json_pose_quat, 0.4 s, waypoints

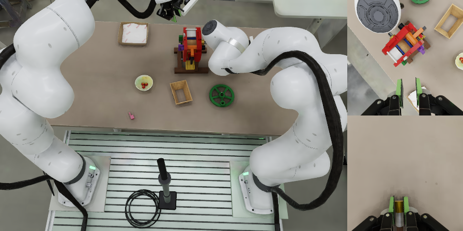R 505 -320 19, 6 -55 -84, -99 -13 2, 16. L 518 -5 324, 10 -24 -97, -81 55 -22, 26. Camera -204 -17 1076, 38 0 -92, 4 -100 1
{"right": {"position": [0.505, -0.320, 0.019], "rotation": [0.196, 0.722, -0.630, 0.210], "gripper": 0.016}, "left": {"position": [0.518, -0.005, 0.324], "rotation": [0.010, 0.456, -0.880, 0.129], "gripper": 0.026}}

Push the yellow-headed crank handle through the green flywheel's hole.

{"right": {"position": [0.506, -0.319, 0.066], "rotation": [0.196, 0.721, -0.631, 0.210], "gripper": 0.000}}
